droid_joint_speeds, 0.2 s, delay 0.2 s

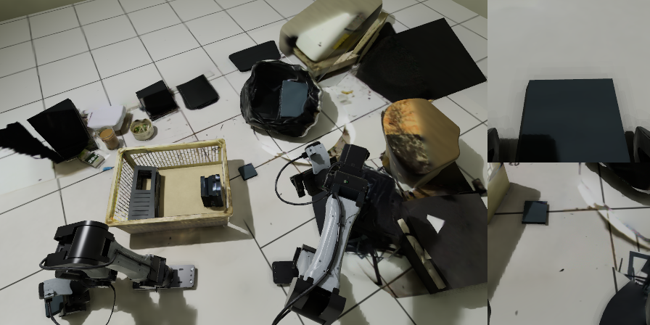R joints -25 55 66 -68 -33 -40, 233 -237 265, 64 30 -70, 43 -90 0, 97. L joints 89 101 12 55 -22 -14, -59 556 13, -37 77 -51, 90 43 0, 88. Camera -181 -49 972, 55 0 -84, -3 -100 -2

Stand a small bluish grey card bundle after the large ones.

[0.66, 0.64, 0.38, 0.04, 0.31, 0.33, 0.00, -0.03, 0.03, -0.02, 0.06, -0.05, -0.02, 0.51]
